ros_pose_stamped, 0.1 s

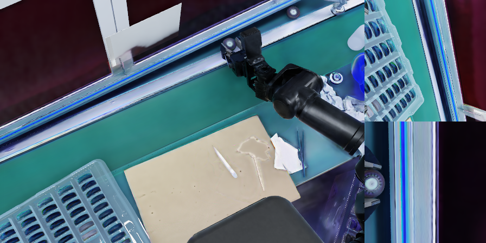R 585 -309 25, 86 -3 -51, -4 -100 0, 43. L 248 432 175, 74 -31 -59, -38 -93 1, 107. Camera 162 58 1068, 25 -12 -96, -43 -90 0
right_pose: {position: {x: 0.5852, y: -0.3091, z: 0.0247}, orientation: {x: 0.870, y: -0.018, z: 0.493, w: 0.008}}
right_gripper: {position: 0.0426}
left_pose: {position: {x: 0.2480, y: 0.4321, z: 0.1755}, orientation: {x: 0.876, y: -0.168, z: 0.442, w: 0.092}}
left_gripper: {position: 0.1066}

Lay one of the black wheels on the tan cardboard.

right_pose: {position: {x: 0.5499, y: -0.2984, z: 0.0465}, orientation: {x: 0.871, y: -0.017, z: 0.491, w: 0.007}}
right_gripper: {position: 0.0276}
